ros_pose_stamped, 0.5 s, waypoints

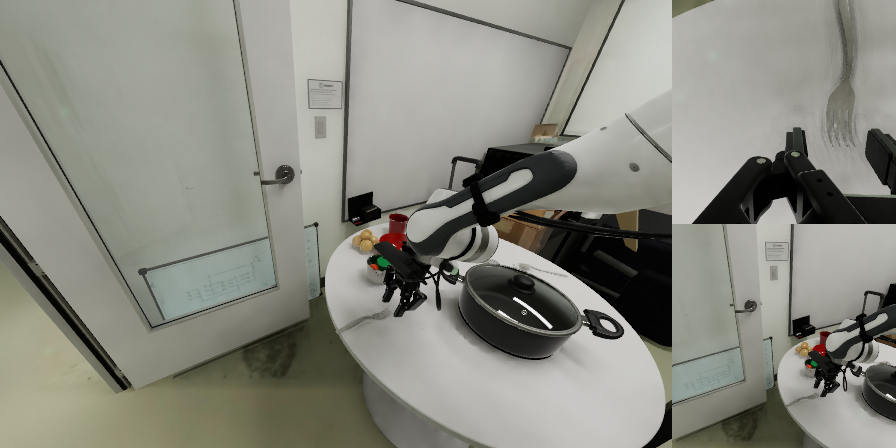R 680 271 43, 6 34 -94, 98 -22 -1, 49. Camera 410 657 537, 72 -51 -47, -57 -82 1
pose: {position: {x: 0.6800, y: 0.2714, z: 0.0433}, orientation: {x: -0.770, y: -0.613, z: -0.132, w: 0.114}}
gripper: {position: 0.0492}

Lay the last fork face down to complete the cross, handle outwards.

pose: {position: {x: 0.6926, y: 0.2787, z: 0.0180}, orientation: {x: -0.778, y: -0.603, z: -0.136, w: 0.108}}
gripper: {position: 0.0499}
